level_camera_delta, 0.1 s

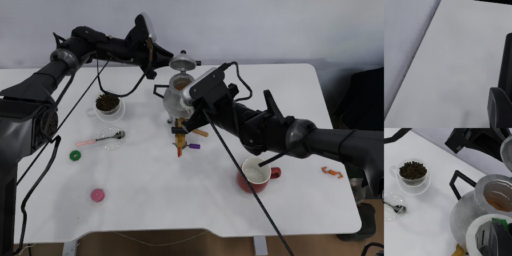R 6 555 390, -52 52 67, 75 -9 65, 5. L -55 596 545, 83 50 26, 30 -1 -95, 9. Camera 850, 1 87 49, 100 -1 0

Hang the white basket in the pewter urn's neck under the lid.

R486485508503503509495 L500500500500500500501
